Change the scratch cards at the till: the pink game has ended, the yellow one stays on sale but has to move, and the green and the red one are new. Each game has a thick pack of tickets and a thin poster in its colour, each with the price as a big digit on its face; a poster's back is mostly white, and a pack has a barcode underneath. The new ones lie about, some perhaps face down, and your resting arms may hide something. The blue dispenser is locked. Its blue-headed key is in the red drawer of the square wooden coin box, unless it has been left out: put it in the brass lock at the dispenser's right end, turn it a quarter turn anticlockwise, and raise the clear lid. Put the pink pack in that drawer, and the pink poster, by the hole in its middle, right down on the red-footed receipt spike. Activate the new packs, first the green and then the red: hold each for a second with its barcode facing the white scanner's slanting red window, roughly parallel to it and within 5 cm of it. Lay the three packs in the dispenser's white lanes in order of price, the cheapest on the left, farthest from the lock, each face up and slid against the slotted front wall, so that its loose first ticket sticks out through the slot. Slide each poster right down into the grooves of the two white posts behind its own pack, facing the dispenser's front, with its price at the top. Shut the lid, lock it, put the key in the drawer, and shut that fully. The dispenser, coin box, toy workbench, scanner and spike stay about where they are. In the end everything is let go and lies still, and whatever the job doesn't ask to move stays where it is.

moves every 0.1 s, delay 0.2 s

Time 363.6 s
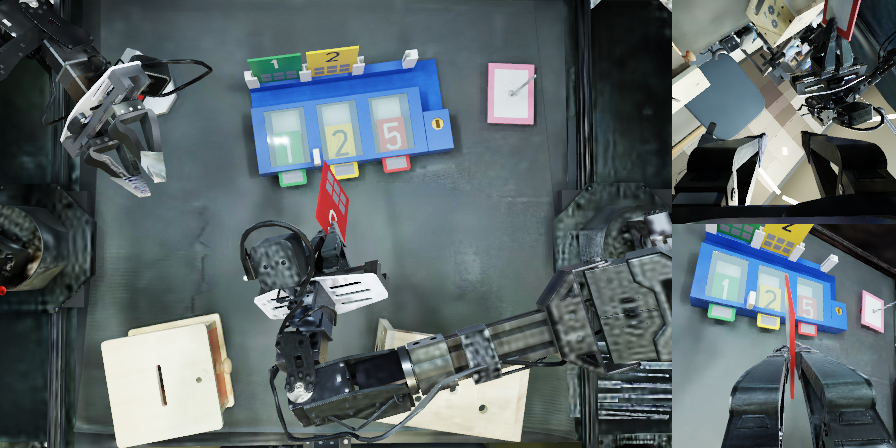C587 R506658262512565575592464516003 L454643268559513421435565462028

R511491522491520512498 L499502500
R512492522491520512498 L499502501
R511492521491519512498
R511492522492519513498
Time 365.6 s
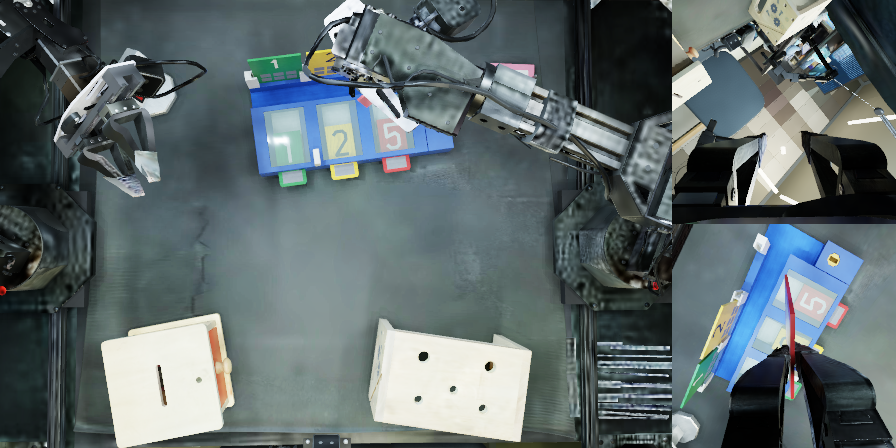C587 R524658309515598514551504414003 L453643268559513420434564461028

R509501527494520511498
R509502528494520511498
R507503527494520510498
R504508522495516508498
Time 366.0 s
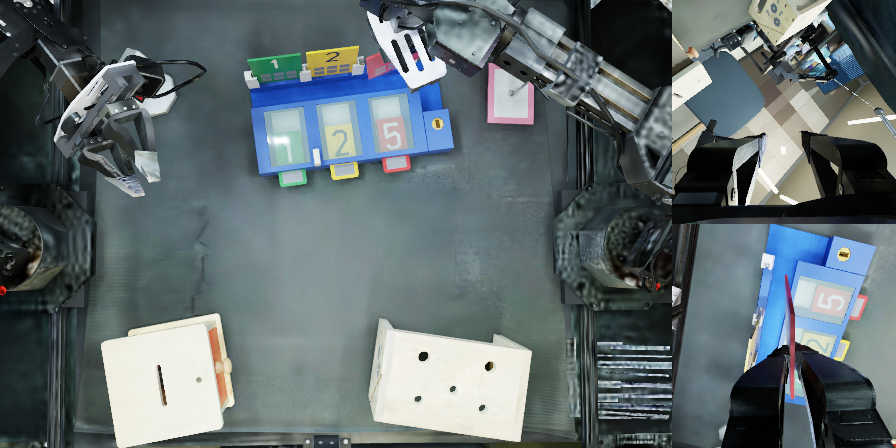C587 R527659319507600505527503404003 L453643268559513420434564461028

R500512517496512507498
R494516508497507505498
R493518501497504502498
R494516498
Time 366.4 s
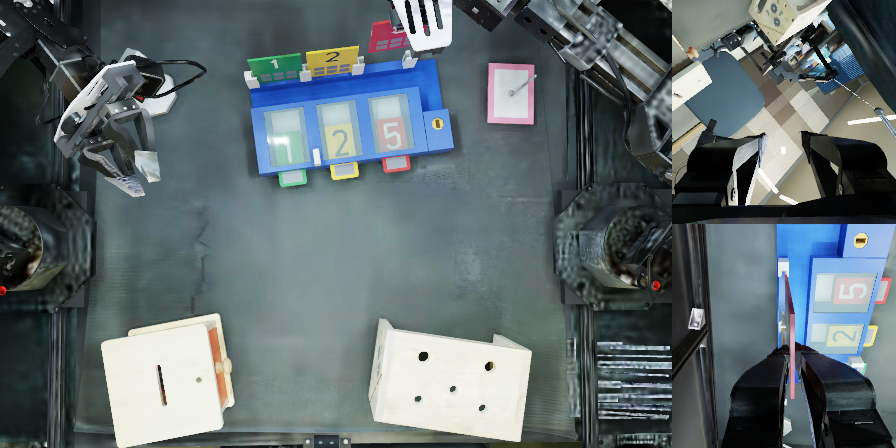C587 R528662326500600502513502401003 L453643268559513420434564461028

R495515496
R496513496
R496512495
R497509495
